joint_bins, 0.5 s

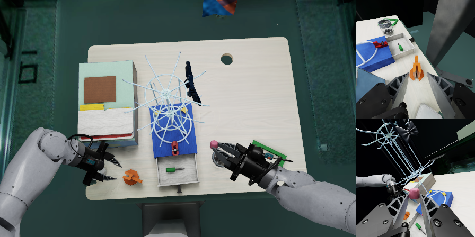R joints -65 -20 -6 -91 90 -41 39, 278 -158 243, 56 81 -14, 65 -54 -53, 21. L joints 78 -49 -48 -68 5 -29 -71, 232 165 93, -29 -64 -71, -91 41 0, 39. Camera 149 -38 1163, 23 -1 -97, -5 -100 0

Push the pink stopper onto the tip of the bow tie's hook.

132 114 160 155 212 149 215 0 128 128 128 128 128 128 128 129
